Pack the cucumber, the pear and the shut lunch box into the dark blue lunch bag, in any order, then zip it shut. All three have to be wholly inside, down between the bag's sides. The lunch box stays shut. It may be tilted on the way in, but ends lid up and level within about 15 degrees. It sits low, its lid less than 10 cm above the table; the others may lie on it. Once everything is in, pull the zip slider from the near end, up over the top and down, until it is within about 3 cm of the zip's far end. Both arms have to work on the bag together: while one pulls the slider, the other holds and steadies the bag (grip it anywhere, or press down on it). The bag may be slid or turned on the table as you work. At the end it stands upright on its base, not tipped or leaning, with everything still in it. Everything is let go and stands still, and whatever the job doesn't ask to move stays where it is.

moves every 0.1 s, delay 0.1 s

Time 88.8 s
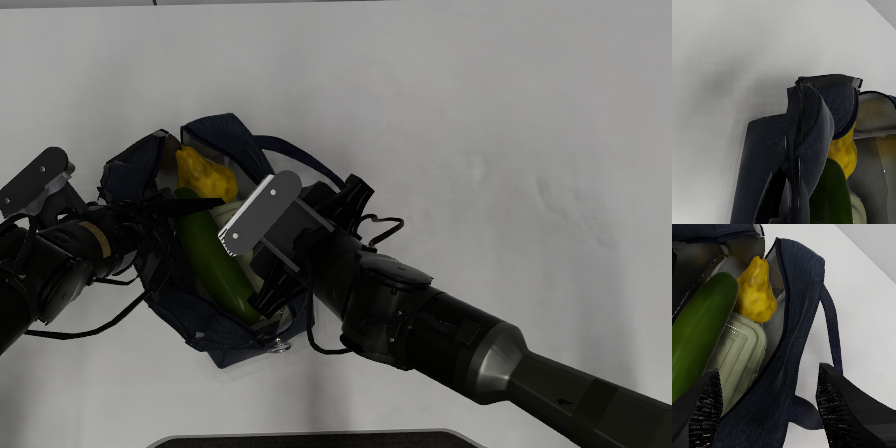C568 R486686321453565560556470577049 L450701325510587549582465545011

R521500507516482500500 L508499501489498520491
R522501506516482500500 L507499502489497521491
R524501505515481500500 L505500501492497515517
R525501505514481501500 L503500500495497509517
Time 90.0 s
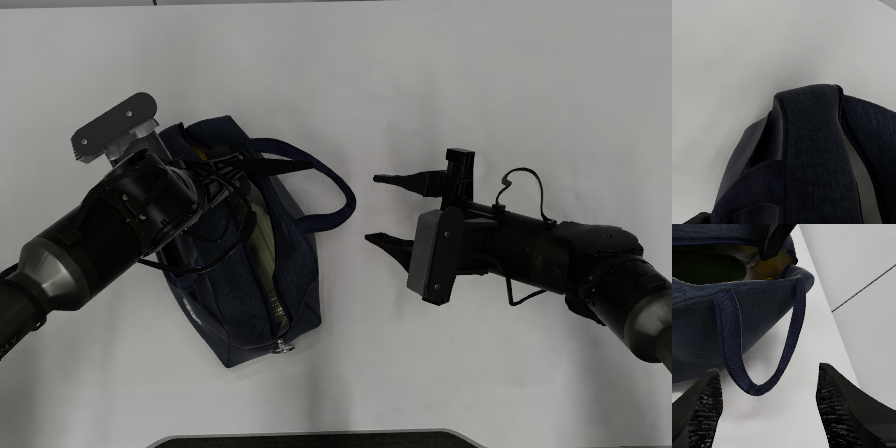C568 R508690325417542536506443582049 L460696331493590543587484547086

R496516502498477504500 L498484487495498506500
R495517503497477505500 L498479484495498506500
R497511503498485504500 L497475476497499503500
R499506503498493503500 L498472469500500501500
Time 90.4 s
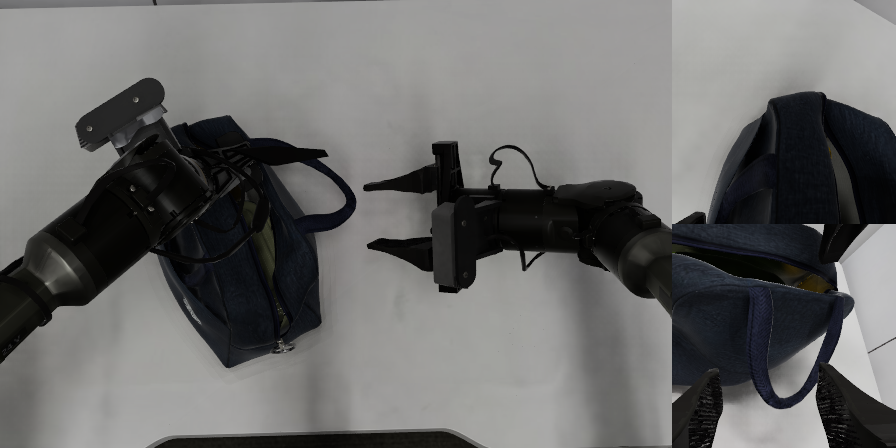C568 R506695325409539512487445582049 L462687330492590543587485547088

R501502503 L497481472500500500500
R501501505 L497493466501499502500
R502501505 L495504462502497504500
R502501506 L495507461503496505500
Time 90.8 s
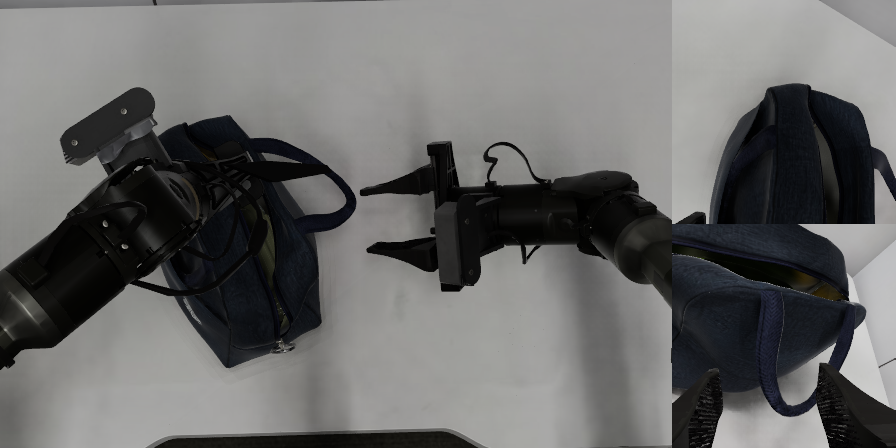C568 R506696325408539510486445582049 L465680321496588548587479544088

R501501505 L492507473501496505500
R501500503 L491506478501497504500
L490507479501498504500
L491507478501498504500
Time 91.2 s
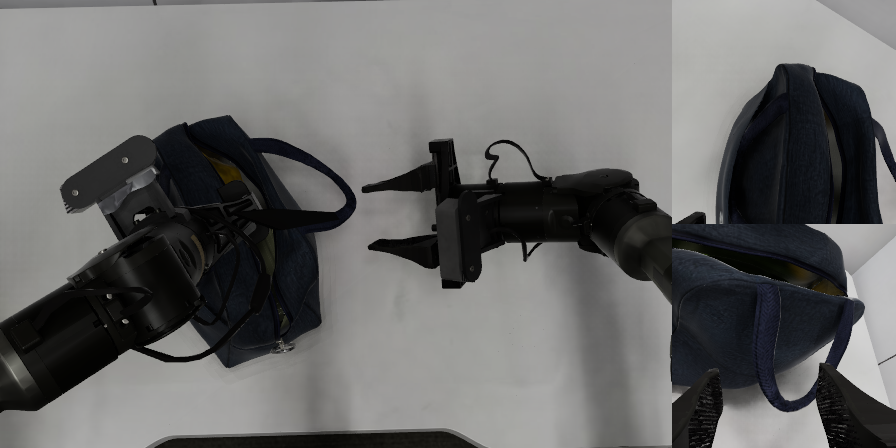C568 R506696326408539511487445582049 L466679314497585553587476543088

L492507480501498504500
R499499501500500500505 L492507484501498504500
L491508485500498505500
L490508486500498505500
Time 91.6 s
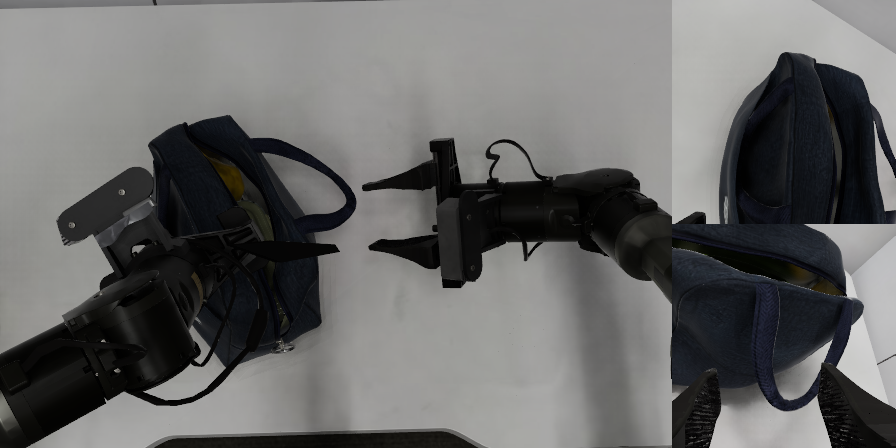C568 R506696326408538511487445582054 L467679309499583556587473542088

L490507487500498505500
L490507487500498505500
L489507490500498505500
L489508493499498506500
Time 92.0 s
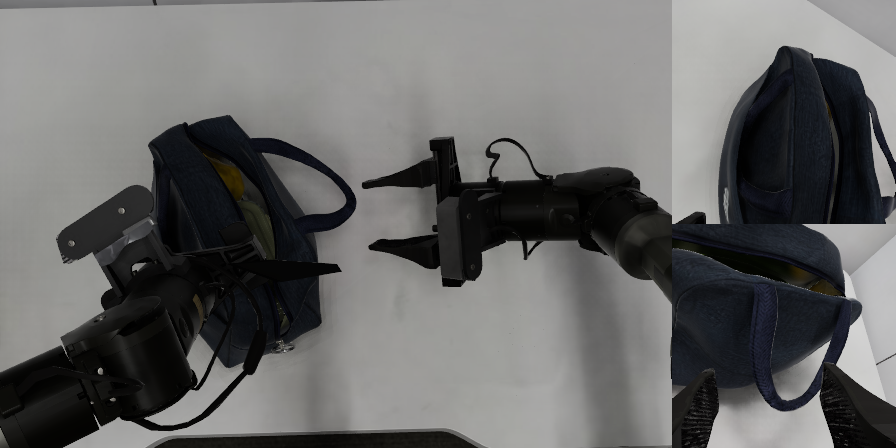C568 R506696326408538511487445582054 L468679307500582558587471540088

L488508495499497506500
L488508496498497506500
L488508496498497506500
L489508496498498506500
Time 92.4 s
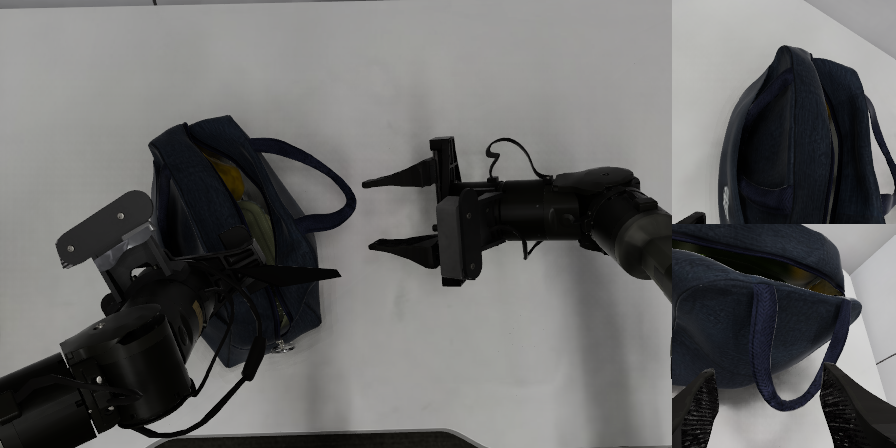C568 R506696326408538511487445582054 L467679306499582558587472541088

L490507496498498505500
L493505497499498503500
L497503499
hold
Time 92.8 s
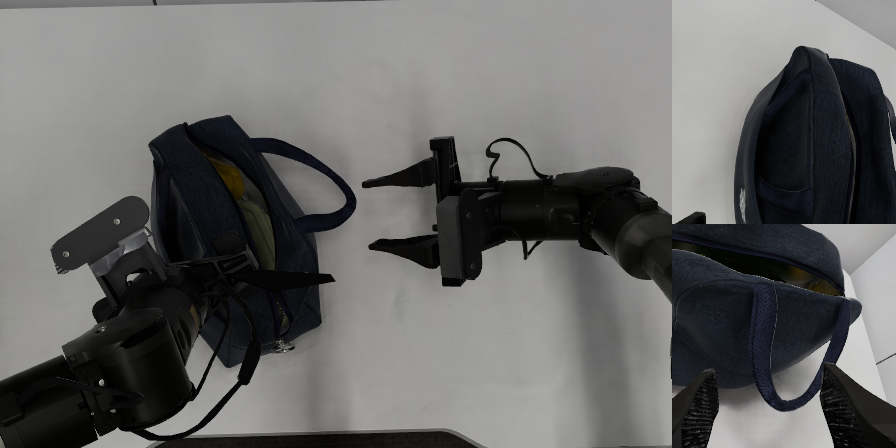C568 R506696326408538511487445582054 L465680306495582557587476542088

hold
hold
R490505500497502500500 L504504495497503494495
R479509500494503501500 L509508490494506486495
R471512501492505501500 L513510485492507480491
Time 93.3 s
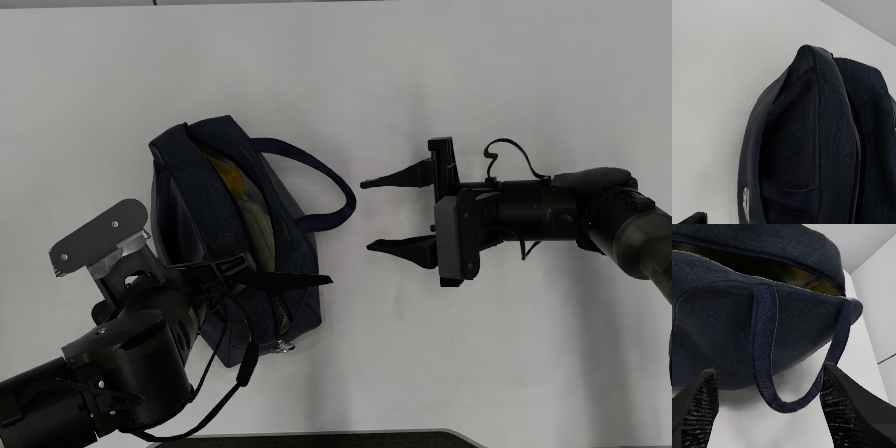C568 R504697326408538511488447584054 L465682304499584555587474542084

R469513503492506501500 L517510484492508476494
R473512505495504500495 L519509483493507475491
R476510506498503500495 L519509483494507474493
R478509506499502500492 L520508482495506473489
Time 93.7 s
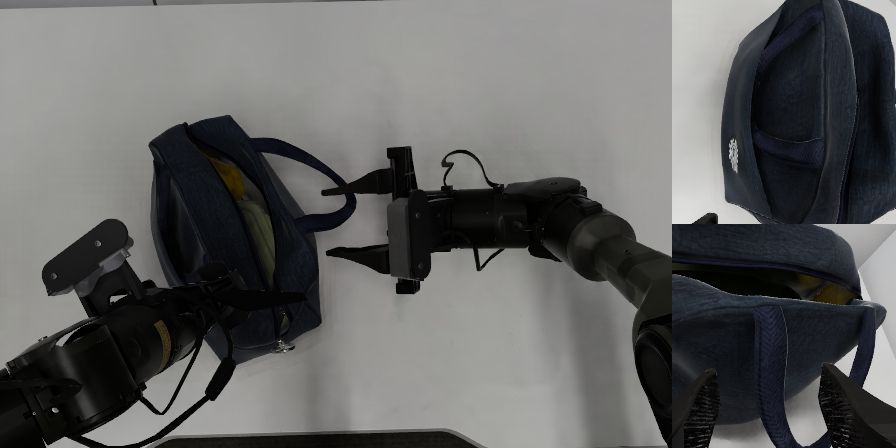C568 R494701326408539511491453588050 L469686298523586546581457540072

R479509506500502500494 L521508482496505473492
R485506504501501500488 L522508482498503472488
R492503501501500500488 L523507482499502472492
R497502500502499499488 L523508483501500473488
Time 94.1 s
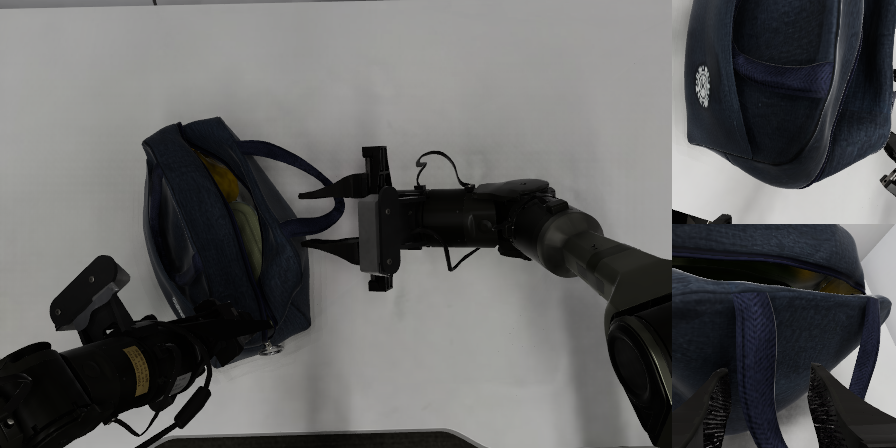C568 R489703327409539512493455589035 L474692291547579540569439539057

R498500500502499499488 L522508484502498474490
R498500500502499499488 L520510488503496478488
R499500500502500499488 L519512491504495481491
R500501500501500499488 L516515497506494487490
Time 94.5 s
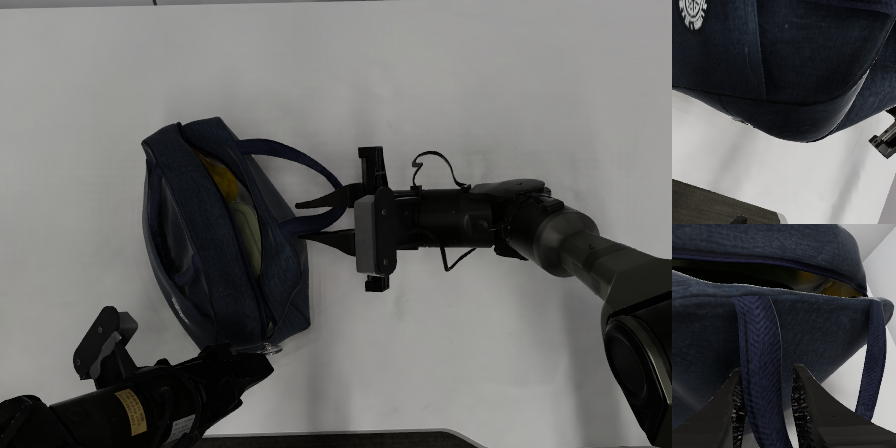C568 R489703327409539512492453588019 L480698284563566541552425539041

R501500500500500500489 L514519501507492492494
R501499500498501501490 L510523506510490500492
R501498501498502501491 L507526511512489506494
R501498501498501501495 L504526514516489512493
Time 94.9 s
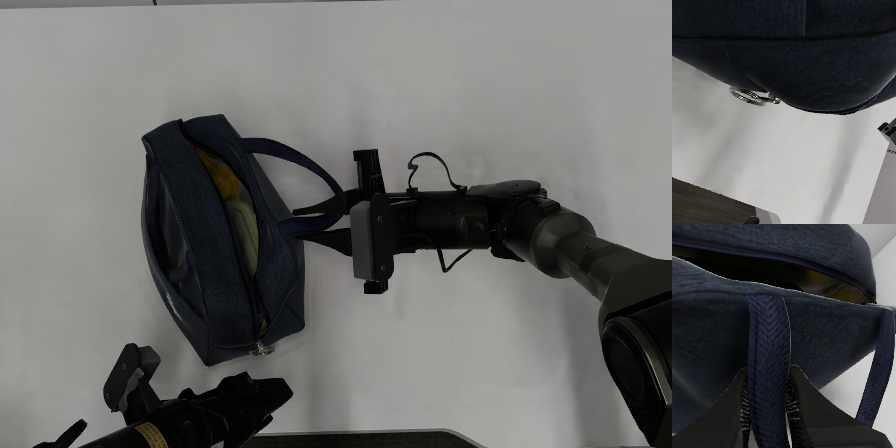C568 R488704327409540512490451587015 L485707283562562549548421538031

R501499501498501501495 L502525515518489515500
R501499501498501501494 L501521514520490516495
R501499501498501501504 L501517515520490516500
L501514515520491516500
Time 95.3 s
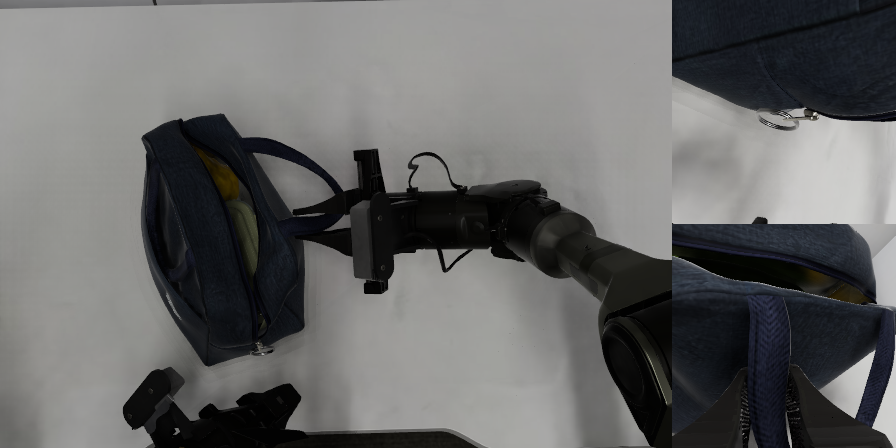C568 R488704327409539512490452587015 L485717285545562564560426529024

L500512514520492516500
L499506511515494511500
L498503510514494510500
L498503510513493509500
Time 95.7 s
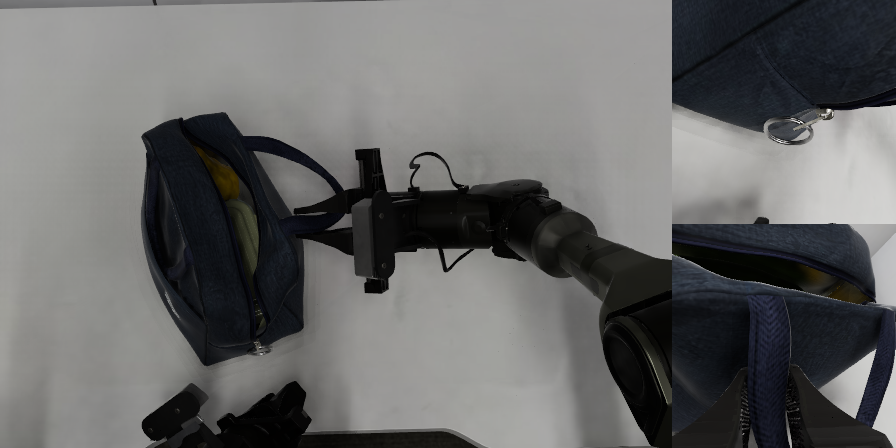C568 R488703327409539512491453588015 L486722287533557575570432521024

L498503509513493509500
L497501508510494507500
L497500508510495507500
L497501508510494507500
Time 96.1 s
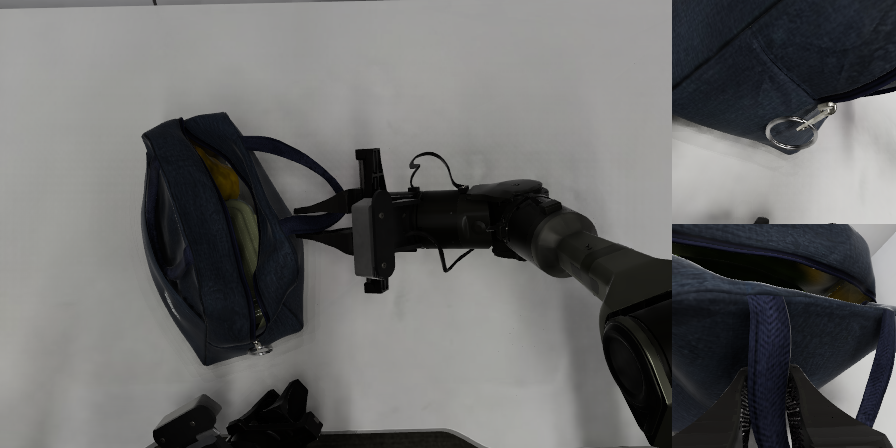C568 R488703327409539512491453588015 L486725289524552582576437518024

L497502508512494508500
L497502507511494508500
L497499506509495506500
L497496505506497503500
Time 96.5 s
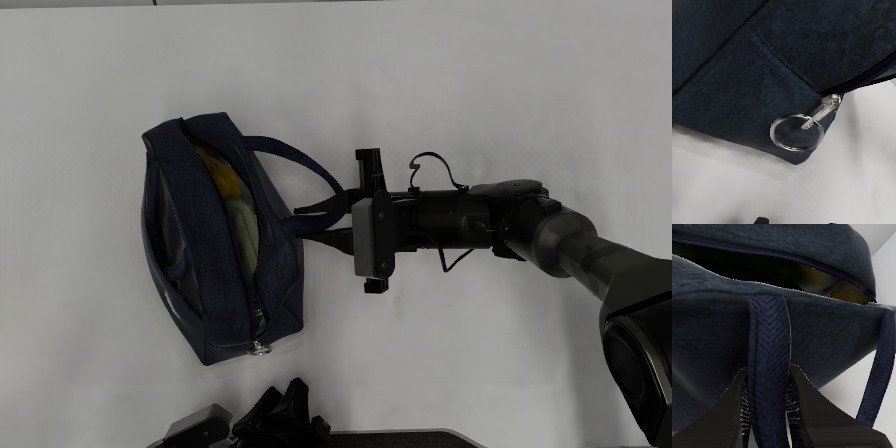C568 R488703327409539512491453588015 L486727290517547587579441516024

L498495504504498501500
L498495503503498501500
L498495503503498501500
L498495503503498501500
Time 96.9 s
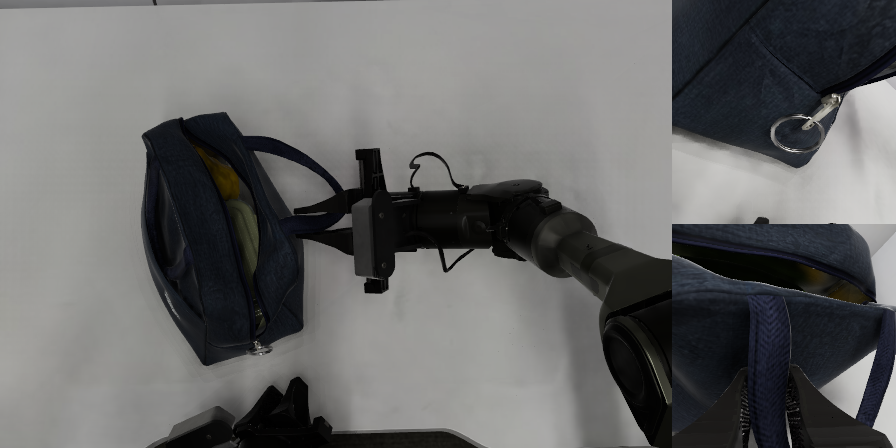C568 R488703327409539512491453588015 L486727290516546587580442516024

L498496503503499500500
L499497502
hold
hold
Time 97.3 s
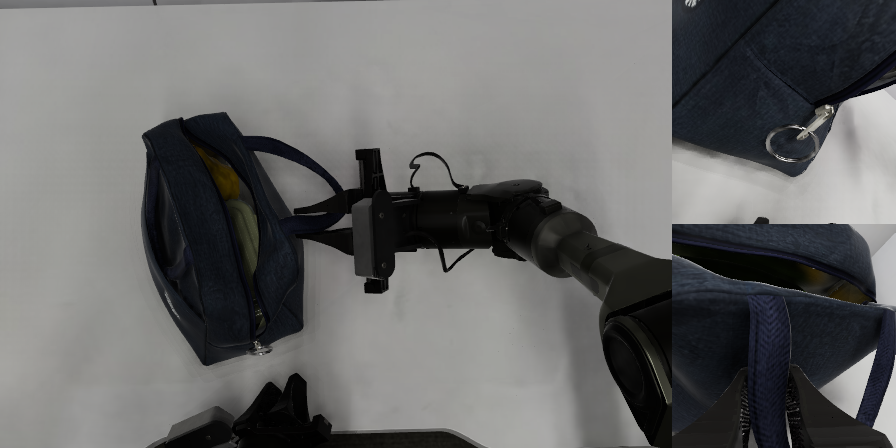C568 R488703327409539512491453588015 L485725291515544589580442515024

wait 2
L495499506
L490499511
L488498513
L489498514
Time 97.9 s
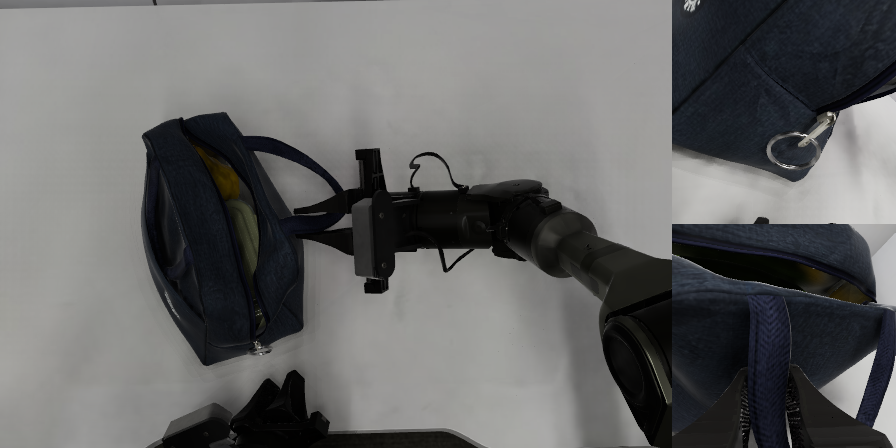C568 R488704327409539512491453588015 L483726293515544589580442515024

L492497512
L494498510
L495498508
L496499508
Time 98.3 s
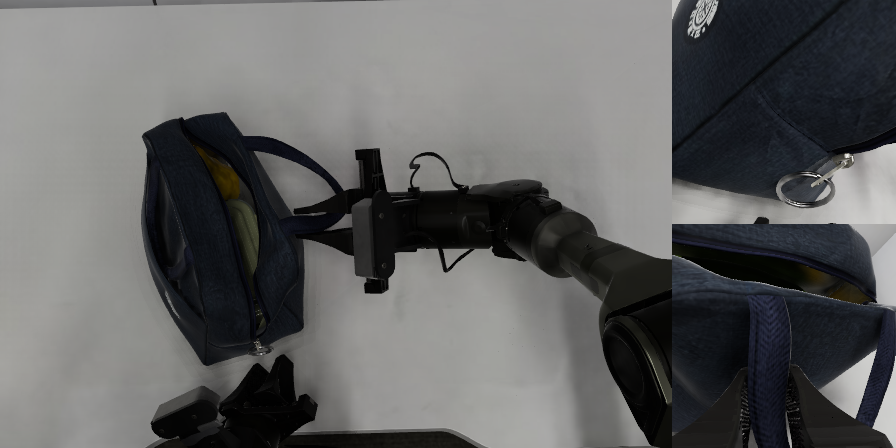C568 R488704327409539511491453588015 L481725296515543589580442515024

L496499508
L495499509
L496499507
L496499505499499500495
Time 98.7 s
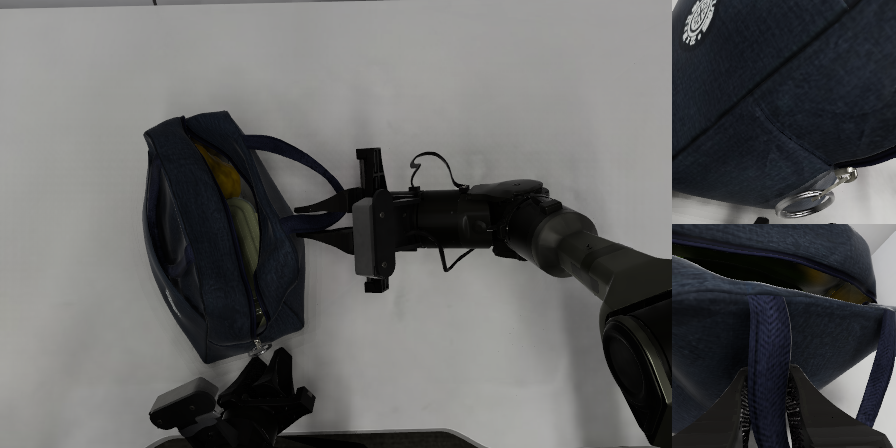C568 R489704327409539512492453588015 L481725298516543589580441514024

R499500498 L496499503499499500495
R499500497 L496499502499499500495
R499499497 L497499502499499500495
R499499498 L497499502499499500495
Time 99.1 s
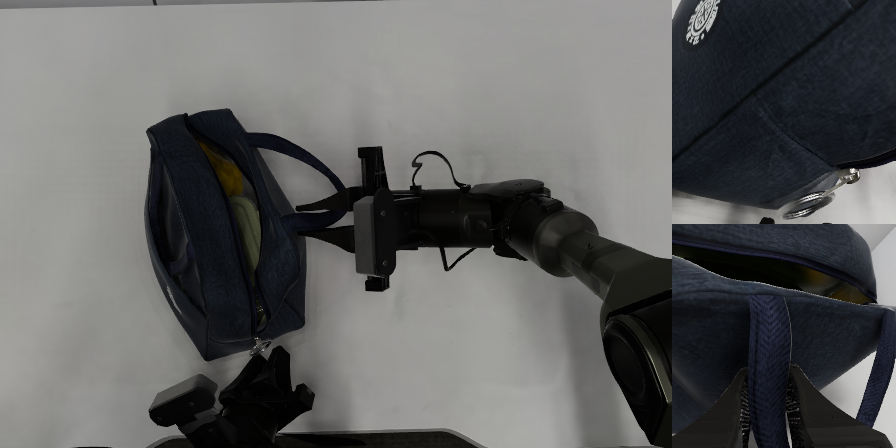C568 R489704328409539513492453588015 L481725298516544588579441515016

R499500498 L497499502500499500495
R499499498 L497499502500500500495
R499499498 L498498502500500500495
R499500498 L499498502501500500495
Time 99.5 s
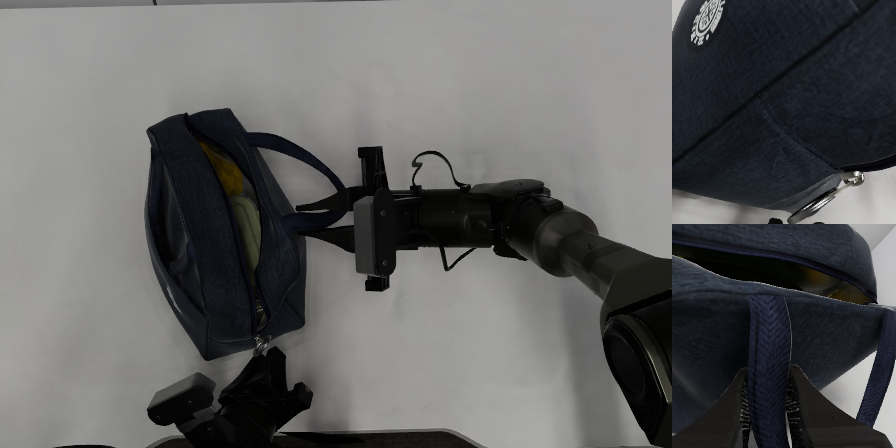C568 R489704328409539513492453588015 L480725298516545588579441516007

R499500498 L499499501501499500495
L499499501501499500495
hold
hold
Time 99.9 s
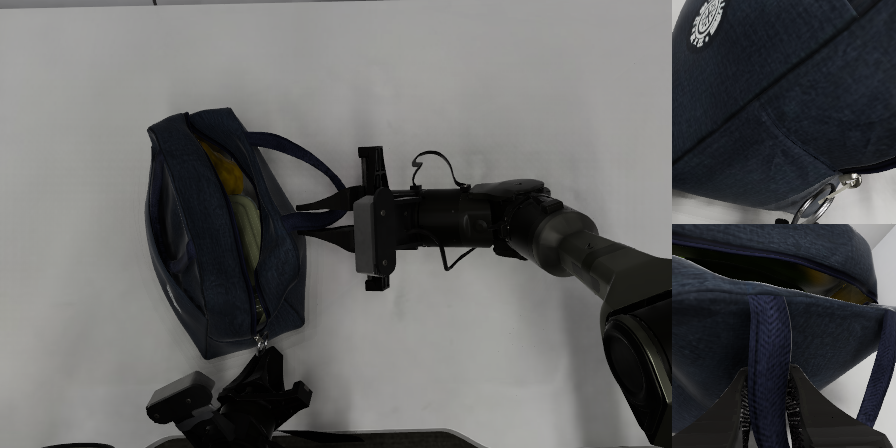C568 R489704328409539513492453588015 L480725298516545588579441516005

hold
L499499500501500501507
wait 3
L502498494500500500504
L503497487
L503493483
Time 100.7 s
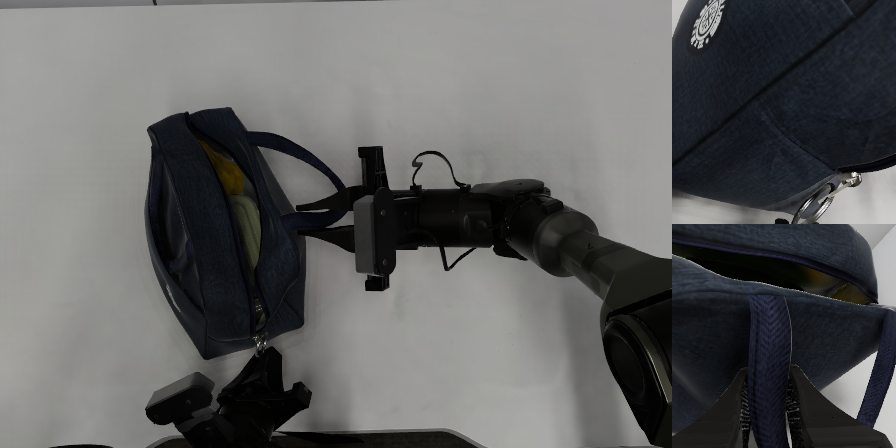C568 R489703328409539513492454588015 L480724297515544589580442515005

L505491480
L506487482
L507484483
L507481486499502498500
